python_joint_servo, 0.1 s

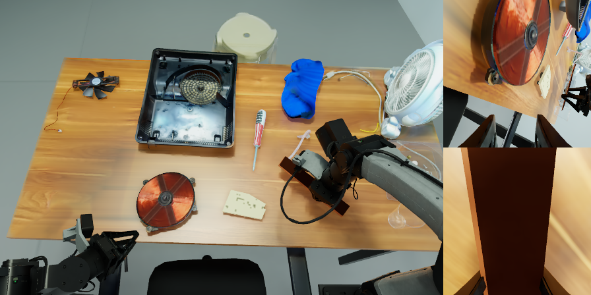R joints 18 92 58 -55 -1 -31, 258 -311 53, 1 2 -100, 76 -65 -1, 37. L joints -79 53 12 6 -27 -110, 126 153 79, 58 -62 -53, 38 -36 85, 31. Camera -1 -29 818, 45 -3 -89, 1 -100 4
right.servo_j([0.320, 1.613, 1.018, -0.956, -0.017, -0.546])
right.gripper.move(0.037)
left.servo_j([-1.376, 0.933, 0.201, 0.101, -0.471, -1.919])
left.gripper.move(0.031)

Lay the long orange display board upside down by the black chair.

right.servo_j([0.325, 1.636, 0.969, -0.912, 0.006, -0.522])
right.gripper.move(0.000)
left.servo_j([-1.384, 0.975, 0.146, 0.187, -0.518, -1.933])
left.gripper.move(0.032)
